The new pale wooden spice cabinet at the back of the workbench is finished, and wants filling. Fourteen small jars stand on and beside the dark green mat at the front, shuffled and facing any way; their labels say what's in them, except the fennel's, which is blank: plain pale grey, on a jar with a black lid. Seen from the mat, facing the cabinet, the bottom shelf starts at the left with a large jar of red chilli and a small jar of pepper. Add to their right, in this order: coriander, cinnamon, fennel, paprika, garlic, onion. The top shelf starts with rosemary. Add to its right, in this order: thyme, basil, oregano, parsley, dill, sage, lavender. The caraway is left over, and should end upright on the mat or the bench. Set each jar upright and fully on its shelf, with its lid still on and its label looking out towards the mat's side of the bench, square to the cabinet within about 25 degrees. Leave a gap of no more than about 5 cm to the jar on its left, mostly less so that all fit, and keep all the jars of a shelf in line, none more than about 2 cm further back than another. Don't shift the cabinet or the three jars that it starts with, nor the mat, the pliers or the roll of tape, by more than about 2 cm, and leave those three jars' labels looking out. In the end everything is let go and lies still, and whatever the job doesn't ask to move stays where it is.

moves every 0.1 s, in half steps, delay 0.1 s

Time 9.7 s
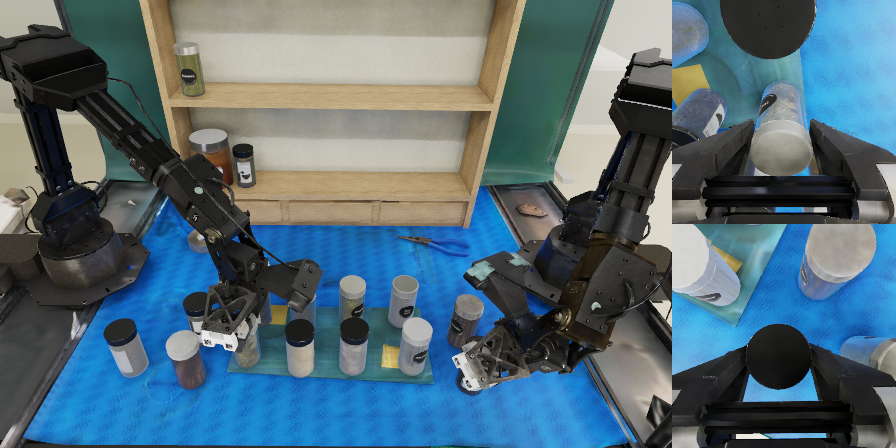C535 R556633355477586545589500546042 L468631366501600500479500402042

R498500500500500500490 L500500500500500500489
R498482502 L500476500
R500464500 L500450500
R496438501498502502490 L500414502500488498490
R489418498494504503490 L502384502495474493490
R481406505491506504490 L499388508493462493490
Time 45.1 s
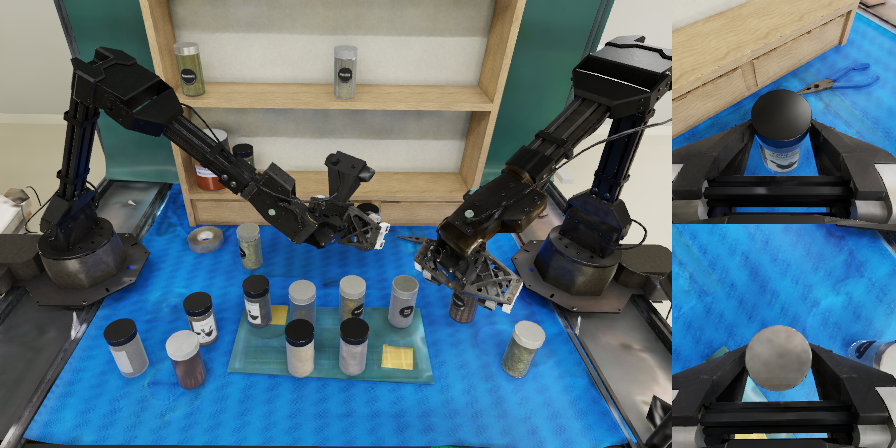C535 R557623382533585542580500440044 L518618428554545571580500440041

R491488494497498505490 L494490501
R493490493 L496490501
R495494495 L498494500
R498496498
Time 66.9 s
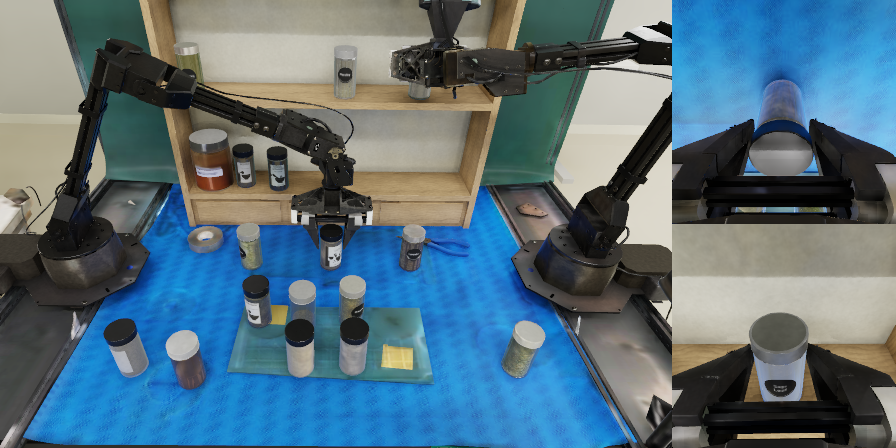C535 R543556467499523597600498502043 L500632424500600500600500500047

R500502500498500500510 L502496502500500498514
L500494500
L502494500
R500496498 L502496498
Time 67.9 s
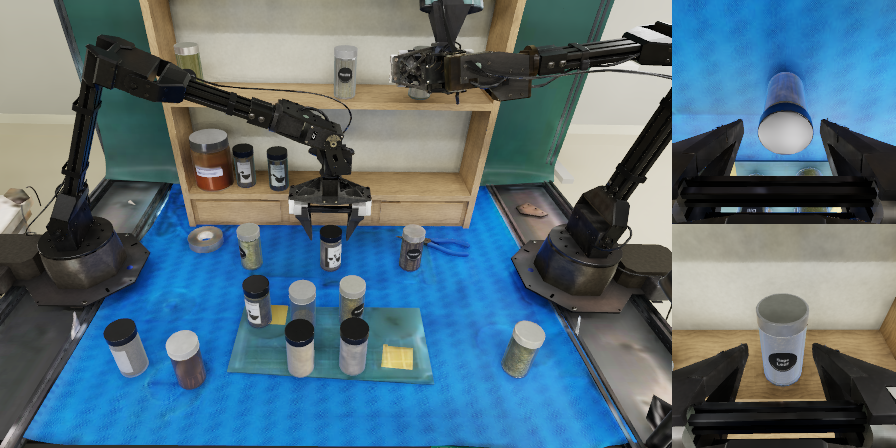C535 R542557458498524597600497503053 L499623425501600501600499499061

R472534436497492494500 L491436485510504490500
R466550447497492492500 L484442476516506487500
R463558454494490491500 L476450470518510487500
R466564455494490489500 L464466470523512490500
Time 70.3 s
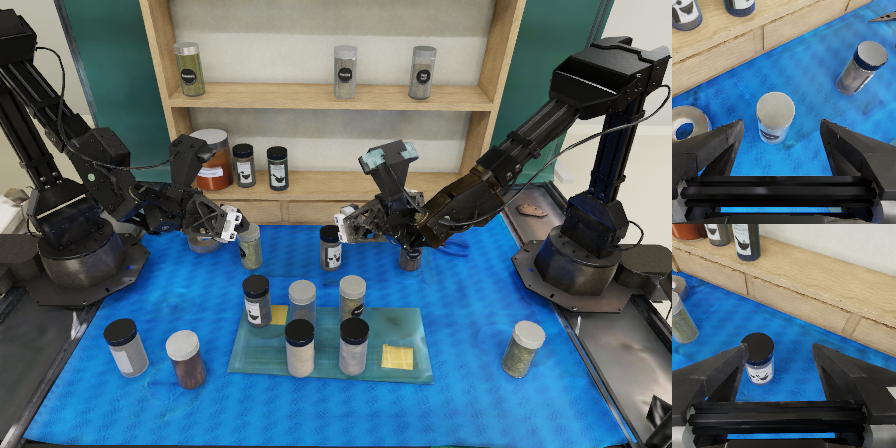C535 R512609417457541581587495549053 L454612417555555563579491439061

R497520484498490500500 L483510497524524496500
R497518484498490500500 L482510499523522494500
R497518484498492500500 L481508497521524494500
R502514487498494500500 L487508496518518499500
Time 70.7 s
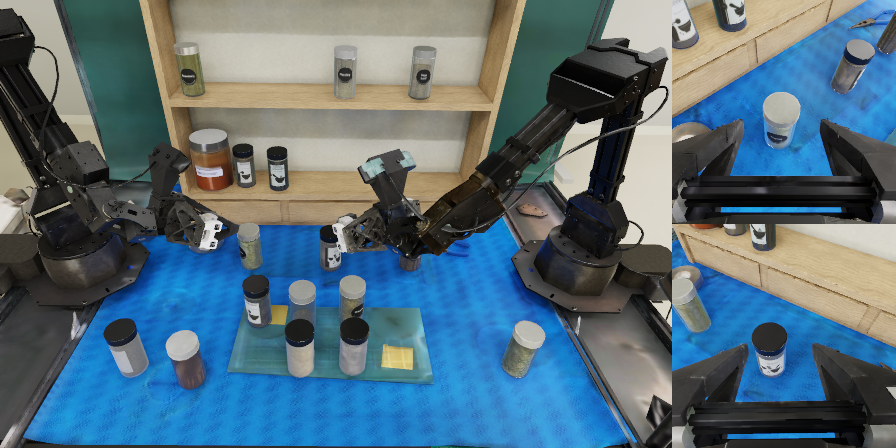C535 R510612415453542577585496553053 L451612417565545561570493429061

R502514487498494500500 L489508498518518497500
R502514487498492500500 L487508498518520497500
R500514488498492500500 L486508498519522495500
R500514488498492500500 L487508496519522495500
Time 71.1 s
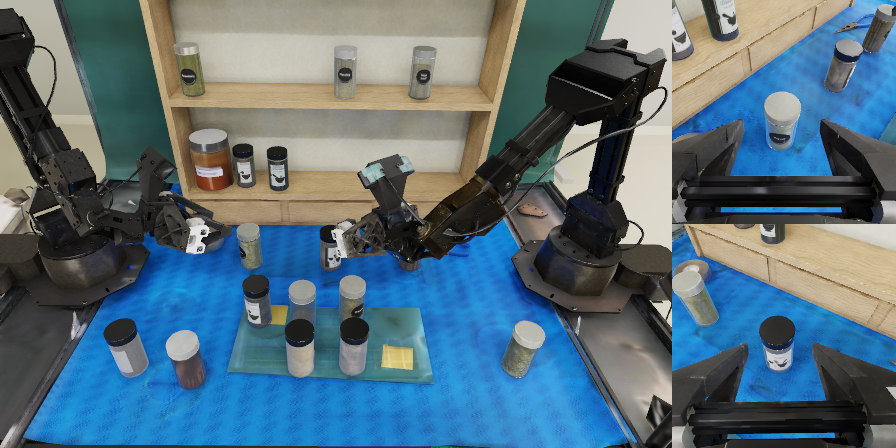C535 R509614413450543575583499556053 L449612417573539556563494422061

R503510491 L491508497514514500500
R505506493 L495508497511508502500
R507504495 L498508500509504505500
R508504497 L498508500509504505500
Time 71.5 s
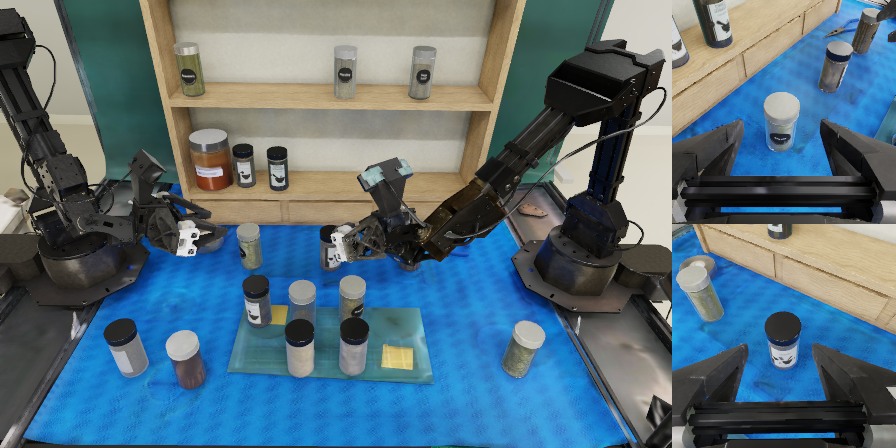C535 R508615413449544574582499558053 L448612416576535554559495419061

R508502497 L498508500509504503500
R508502497 L498510500509502505500
R506500497 L498508498507502503500
R504498497 L500504498
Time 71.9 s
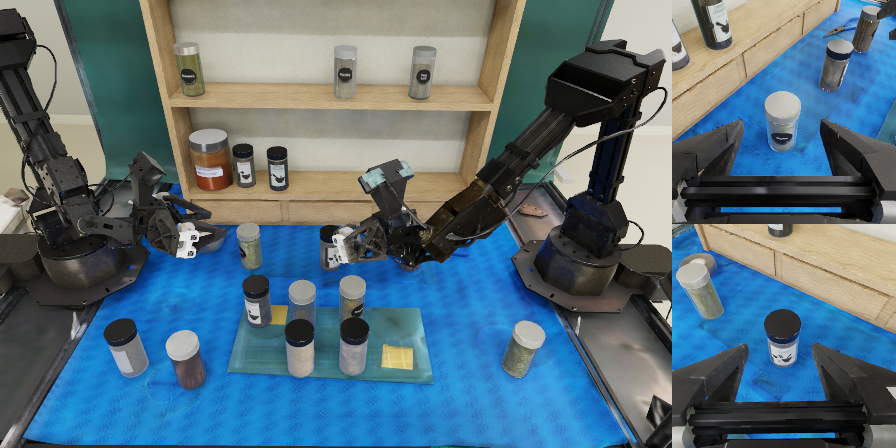C535 R509615412448544574581498558053 L448613416577535554558498419061

hold
hold
hold
hold
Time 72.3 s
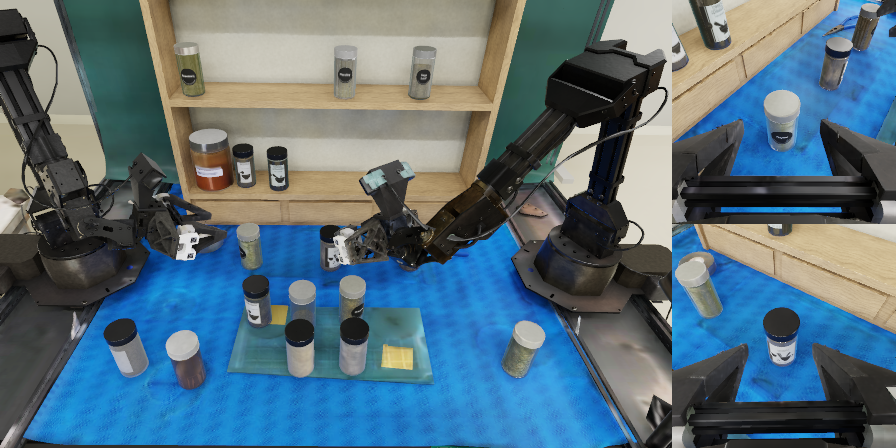C535 R509615412448544574581498558053 L448613416577534554558499418061

hold
R488508514500502502509 L518506509502498500500
R477518529500504502509 L538512520502496498500
R465536545500506500505 L551528534502494498500
R463544555498508500500 L551536536500494498500
R466540547498506500500 L544534529
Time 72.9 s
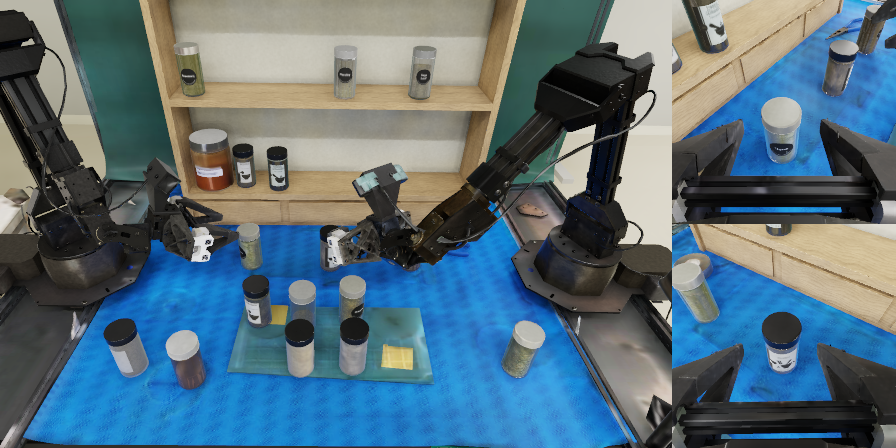C535 R506620418450543575583499556061 L455618421576533556559500420061

R474538535 L534532520
R478536524 L527530516498498500500
R481534520500502500500 L521528513
R483526517 L516522511
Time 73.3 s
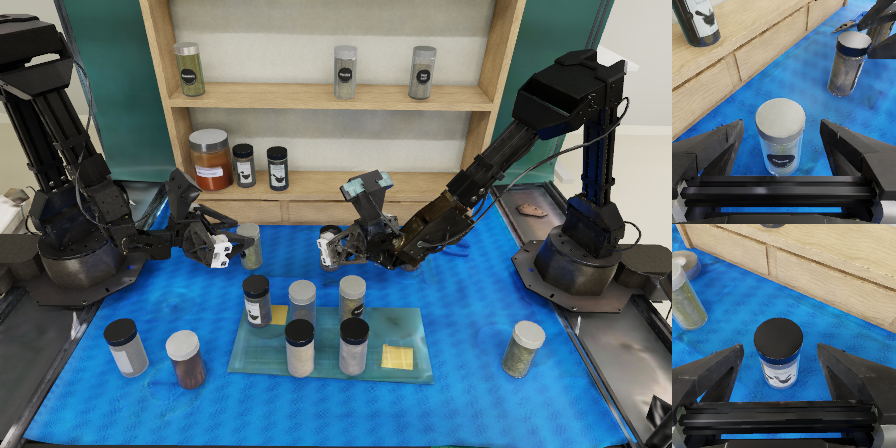C535 R503626422451544575583499555061 L459624424576534556559501419061

R486516515 L510512510
R490514512 L510508508
R492516510 L510508508
R492518510 L508510509497496496500
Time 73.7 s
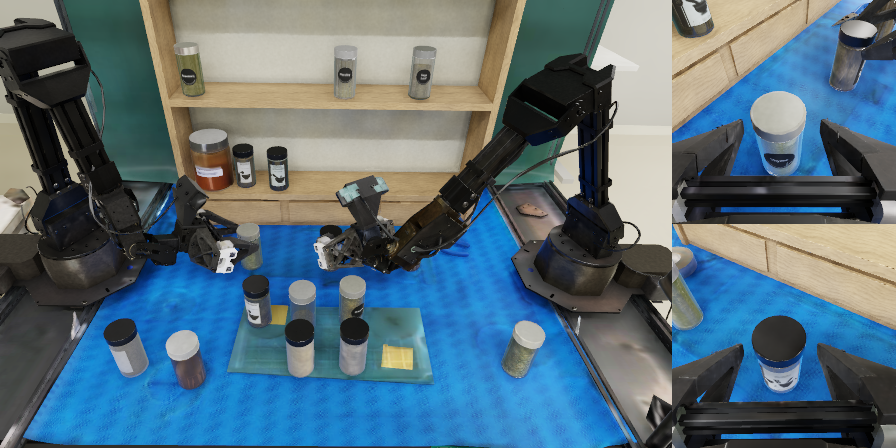C535 R502629424451544576583499555061 L460628424576534555559501419061

R492518510 L508510511497496496500
R490518512 L508510509
R492514510 L506504509
R493510507 L505498507
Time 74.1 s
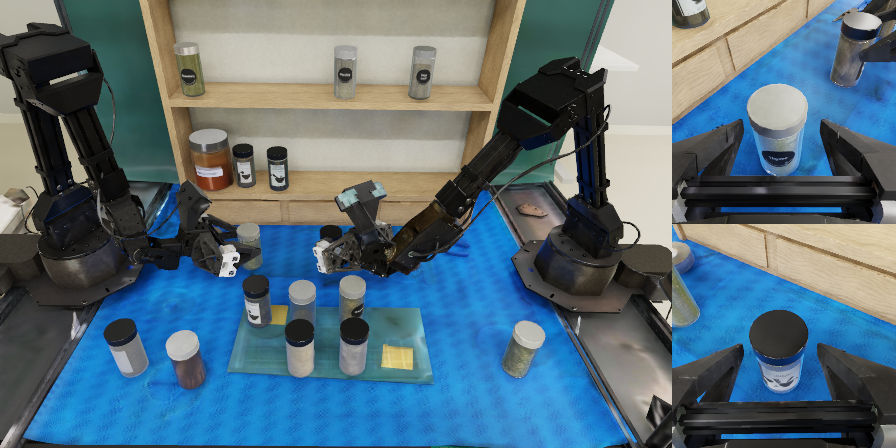C535 R501632424451544575583498555061 L461630425576535555559500419061

R493504505 L503496508
R493502505 L503496508
R495502505 L503494508498494498500
R495502505 L501494508498494498500
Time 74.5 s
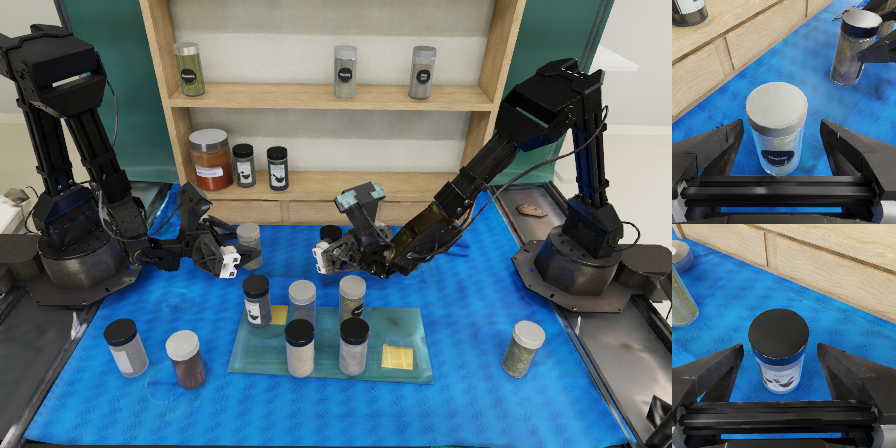C535 R501632424451544576583499555061 L461630425576535556559500419061

R497502505 L503494506
R496502503 L503494504
R498500502
hold
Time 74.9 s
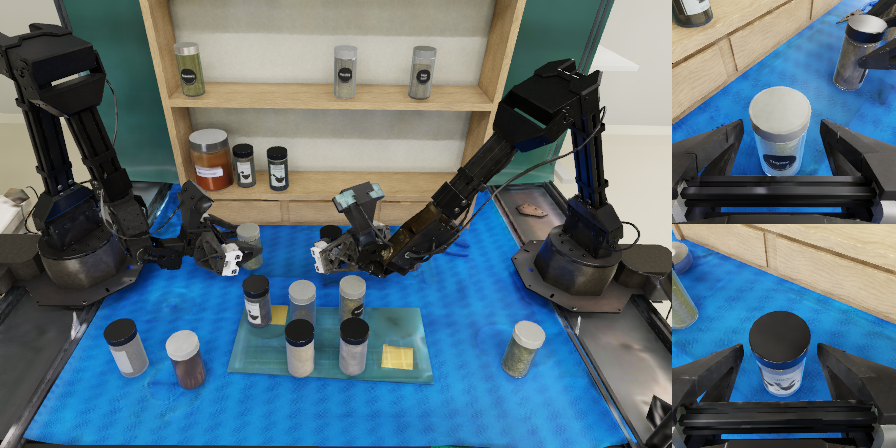C535 R500632425451544576584499555061 L461630426575534557561499420061

hold
hold
hold
R500500500500500500470 L498502500500500500470
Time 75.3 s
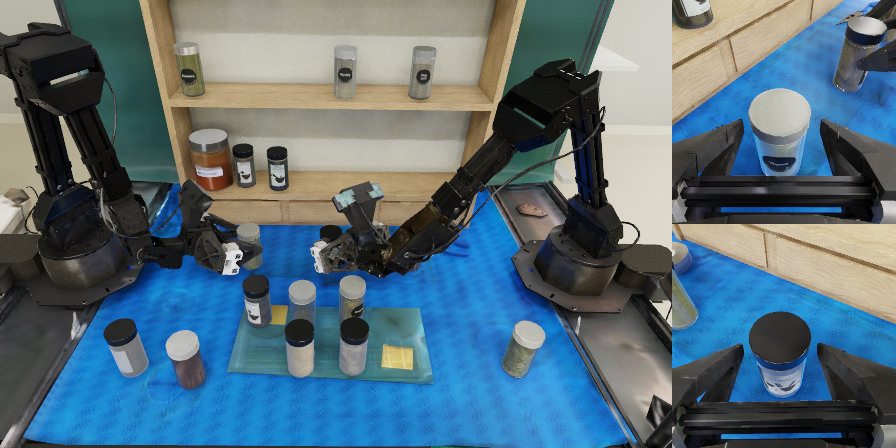C535 R500632425451544576584499554061 L461630426575535557561499421061

R502500500500500500470 L498500500500500500470
R500498498500500500482 L498500500500500500482
R500498498500500500491 L500500498500502500491
R500500500500500500491 L498500500500500500491
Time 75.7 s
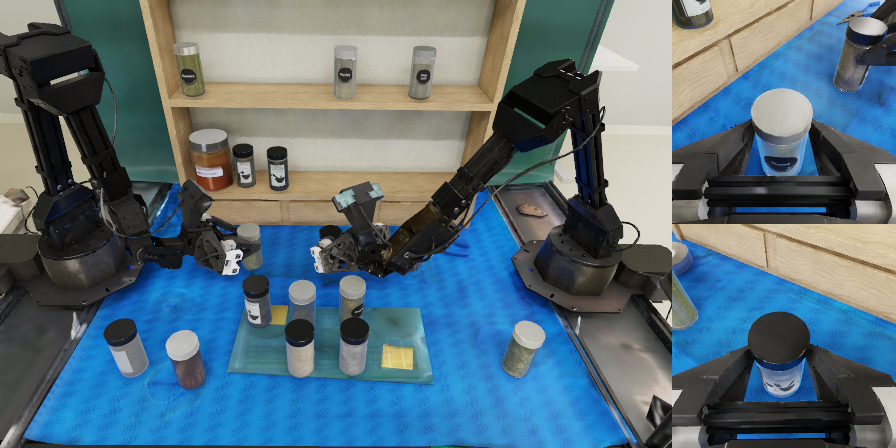C535 R500632425451544576584499554041 L461630426575535557561499421041

R500500500500500500491 L500500498500500500491
R502476502 L500476500
R502454500 L500452500
R522428510500508498490 L501420508502494498490
R541414523502514498490 L499402516501486496490
R550436528502516498490 L501416518499482494490
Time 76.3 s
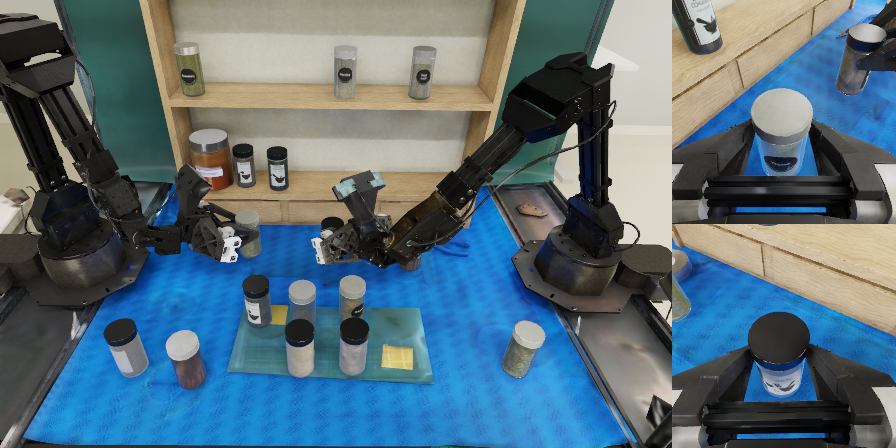C535 R503623426455544577586497552041 L461617427573533560563501422041

R549468526502512498490 L503440516499484492490
R543488523502510498490 L502460514499486494490
R533490516502508498490 L504468511499488496490
R529492513502506498490 L504472509499490496490
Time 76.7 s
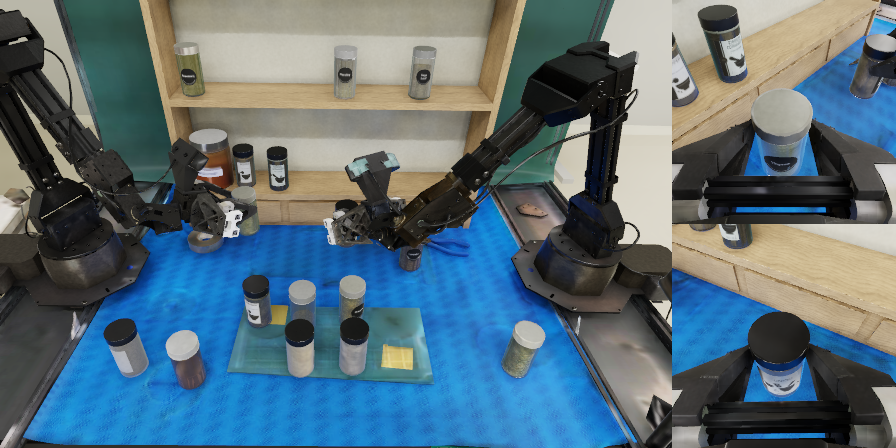C535 R509619430460544580589496546041 L460609430568532566570499429041

R524492512502506498490 L507476505501494496490
R522494512 L507478505502494498490
R522496510502504498490 L507478507502494498490
R522494512502504498490 L507476505501494496490
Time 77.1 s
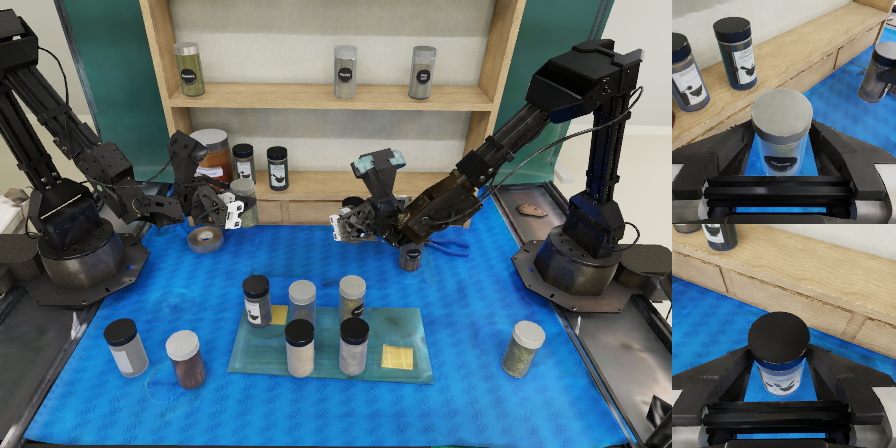C535 R512619431463544582590495543041 L460606431565531569573498432041

R520494511 L507480505
R516496507 L508486501
R511496504 L510490498
R509496505 L510492498
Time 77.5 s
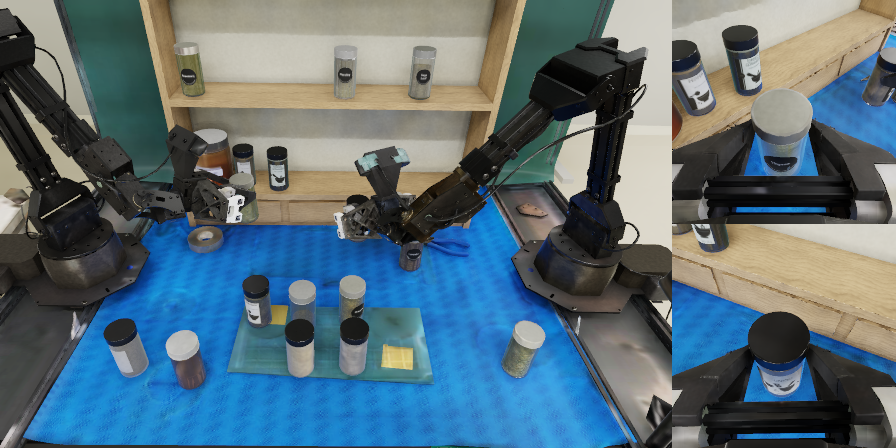C535 R514618432464544582590494542041 L460605432564530570574497433041

R507498505 L510492498
R507498505 L510494498
R505496503 L508494497
R504498501 L506496497
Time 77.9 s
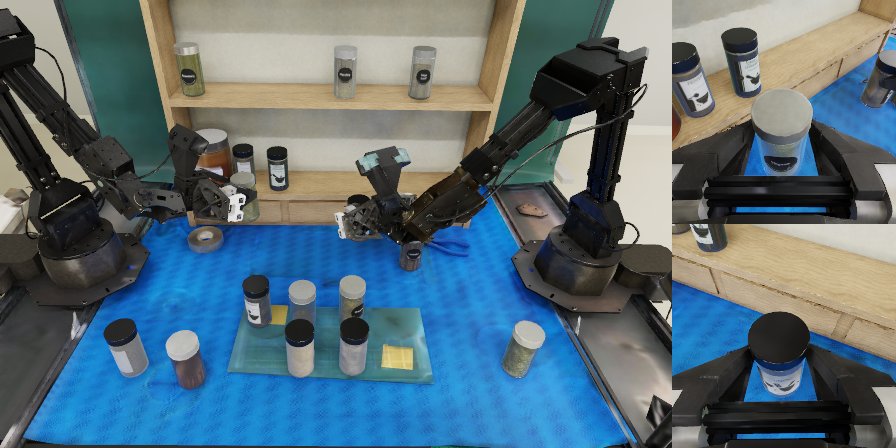C535 R514618432464544582590494542041 L460604432565530570574497433041

R502498502
hold
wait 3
R520494509500506500490 L499480508500490500490
R542488517500512500490 L497456515500484500490
